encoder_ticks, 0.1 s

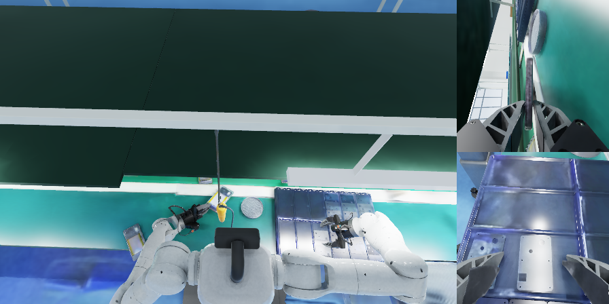R joints -69 11 26 -89 32 -36 53, 227 -438 55, 4 55 -84, 100 0 5, 79. L joints -63 51 93 -105 64 -40 4, 350 134 60, 59 -77 -24, -22 13 -97, 8. Camera -121 19 1244, 57 2 -82, 4 -100 0
1258,2172,2342,1040,2417,1640,2653,79,1336,2632,3101,853,2778,1587,2094,8

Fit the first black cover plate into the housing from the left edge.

1258,2172,2345,1038,2415,1644,2652,76,1336,2632,3101,853,2778,1587,2094,0
